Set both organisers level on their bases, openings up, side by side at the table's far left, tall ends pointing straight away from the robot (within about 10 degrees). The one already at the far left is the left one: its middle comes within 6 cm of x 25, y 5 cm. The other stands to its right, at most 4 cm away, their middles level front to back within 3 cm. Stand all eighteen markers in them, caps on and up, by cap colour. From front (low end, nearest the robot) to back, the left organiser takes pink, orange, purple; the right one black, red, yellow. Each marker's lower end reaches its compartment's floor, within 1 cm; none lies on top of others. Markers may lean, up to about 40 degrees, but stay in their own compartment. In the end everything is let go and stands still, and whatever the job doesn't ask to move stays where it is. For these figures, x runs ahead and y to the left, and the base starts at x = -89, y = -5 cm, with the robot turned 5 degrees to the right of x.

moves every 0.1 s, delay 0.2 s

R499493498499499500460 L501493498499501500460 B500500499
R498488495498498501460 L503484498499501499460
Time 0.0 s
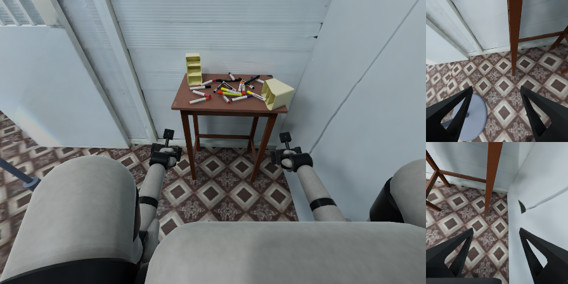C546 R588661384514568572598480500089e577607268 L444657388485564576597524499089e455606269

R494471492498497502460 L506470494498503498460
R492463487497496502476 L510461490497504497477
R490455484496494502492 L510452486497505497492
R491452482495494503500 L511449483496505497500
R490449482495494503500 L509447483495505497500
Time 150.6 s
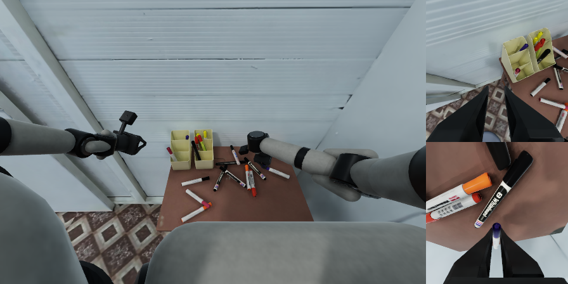C546 R559652364518598494544498590014e580573298 L430617365525571566594500465029e424519274

R466466513510505514490
R459466515509504513490
R454470511508503512490
R452472512507504512490
R446470514507503513490
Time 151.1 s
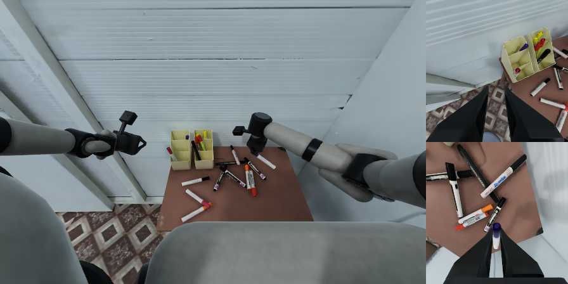C546 R544637370498600508551494586014e583573297 L430617365525571566594500465029e424519274

R454474512506502510490
R461479509505502508490
R466482509505502507490
R478487506503502505490
R478487506503502505490
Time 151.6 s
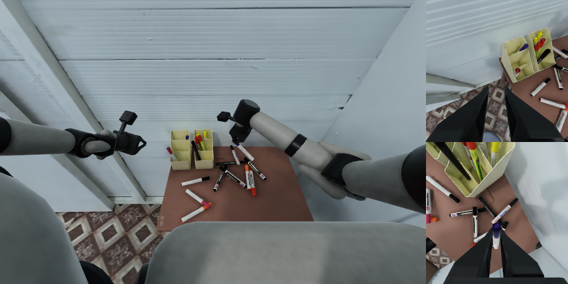C546 R523626376482597518555495583014e574576299 L430617365525571566594500465029e424519274

R473484508504502506490
R467481510504502507490
R476487506503501505490
R479489506503502504490
R476488508503503505490
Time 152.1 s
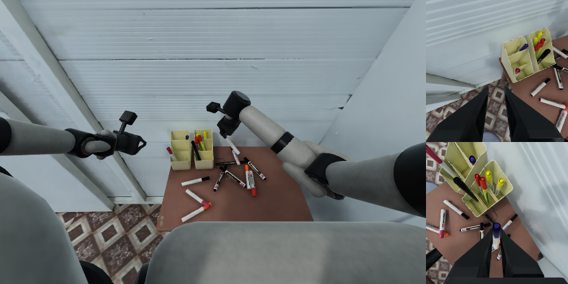C546 R509617380472593525557495582014e565578301 L430617365525571566594500465029e424519274

R469484510504503507490
R475487506503501505490
R477490505503501505490
R473488509504502506490
R469487510504503507490
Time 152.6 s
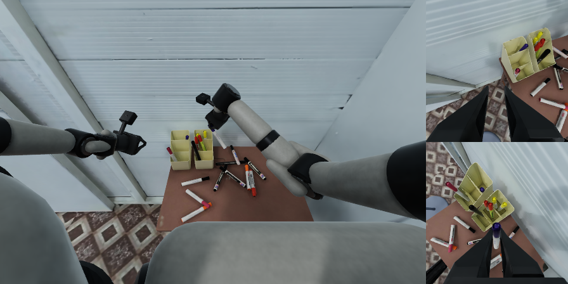C546 R498612384465588531560496580014e555579301 L430617365525571566594500465029e424519274

R474488505503501505490
R475488506503501506490
R473488510504502507490
R469489510504503508490
R475489505503501505490
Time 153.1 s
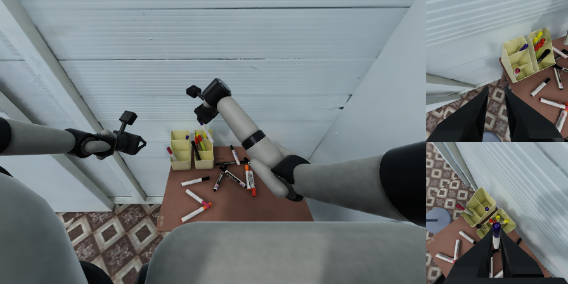C546 R486607389457582538564497577014e544580300 L430617365525571566594500465029e424519274

R474489505504501506490
R471489510506502508490
R469493509505503510490
R478493504503501506490
R481493504503502507490e493498498
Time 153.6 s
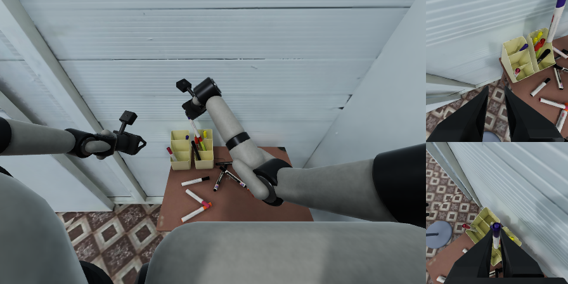C546 R471602393449572547567499575014e534580298 L430617365525571566594500465029e424519274

R481495506505502508490e494500497
R481497504504502508490
R485498504503502506490
R488498502502501504490
R490498501503501505490
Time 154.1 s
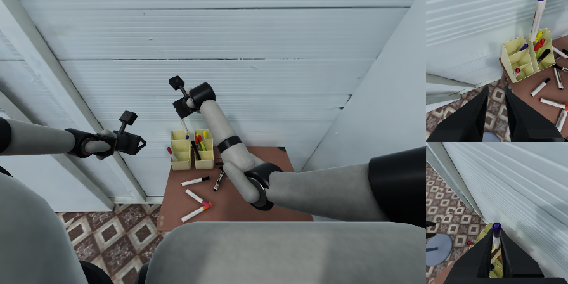C546 R463599395443562554569501572013e529580296 L430617365525571566594500465029e424519274

R491499502503501506490e504503499
R492502501502501506490e506502500
R495501503504502504490
R496502503503502503490
R495504500502501504490
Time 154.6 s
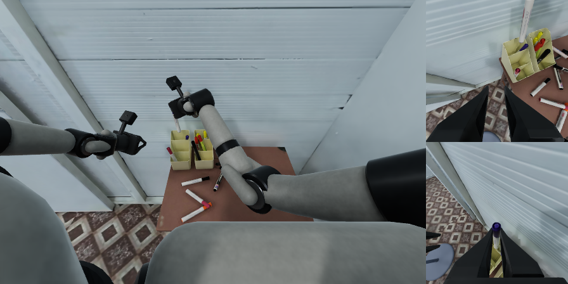C546 R459598397438552559571503571013e528582294 L430617365525571566594500465029e424519274

R495504500502501505490
R497501500501501503490e506501501
R498500499e506498503
R501498502
hold
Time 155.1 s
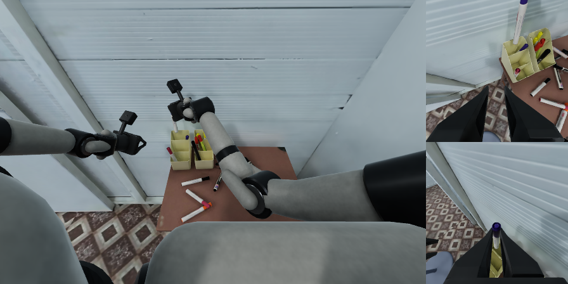C546 R457600397436547561571507570013e529583293 L430617365525571566594500465029e424519274

hold
hold
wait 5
R500505500
R501511501
R501525501
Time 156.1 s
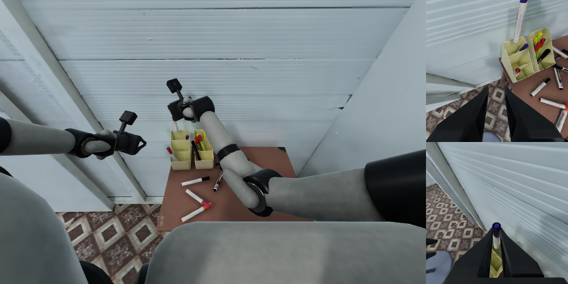C546 R456600397436547561571505570013e530583294 L430617365525571566594500465029e424519274

R502535501
R502531499e508501502
R501530498e508500503
R501529501
R500525500
